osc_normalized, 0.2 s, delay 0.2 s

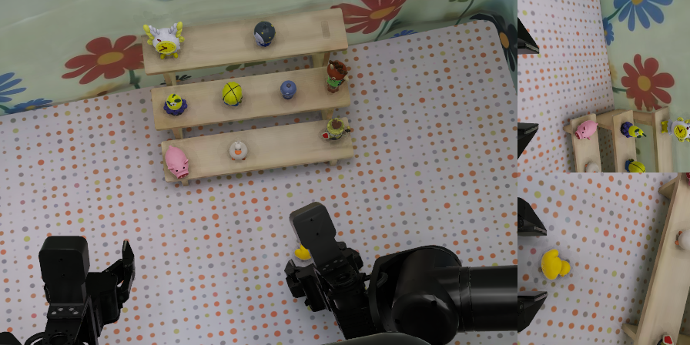R 294 -73 57, 44 11 -89, 27 -96 1, 56. L 339 223 184, 72 -12 -68, -17 -99 0, 68. Camera 155 35 1196, 24 -4 -97, -17 -99 0

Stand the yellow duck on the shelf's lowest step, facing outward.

[0.001, -0.004, 0.004, 0.000, 0.000, 0.000, -0.06, -0.184, 0.087, -0.044, 0.001, 0.007, 0.001, -0.28]
